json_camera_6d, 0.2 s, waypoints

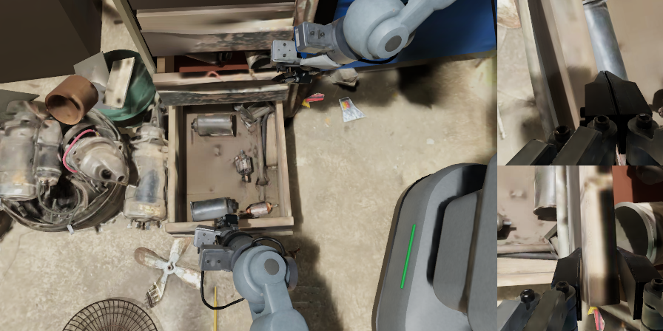R 58 -203 849, -46 3 89, -4 -100 1, 25. L -78 132 929, -33 -18 93, 13 -98 -14, 1. Camera 1187, -1 -27 -96
{"right": {"position": [0.058, -0.203, 0.849], "rotation": [-0.885, 0.033, -0.464, -0.044, -0.999, 0.012], "gripper": 0.025}, "left": {"position": [-0.078, 0.132, 0.929], "rotation": [-0.934, -0.069, -0.350, 0.126, -0.981, -0.144], "gripper": 0.001}}

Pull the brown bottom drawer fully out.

{"right": {"position": [0.059, -0.201, 0.849], "rotation": [-0.885, 0.033, -0.464, -0.044, -0.999, 0.012], "gripper": 0.040}, "left": {"position": [-0.079, 0.134, 0.920], "rotation": [-0.934, -0.069, -0.350, 0.126, -0.982, -0.141], "gripper": 0.003}}
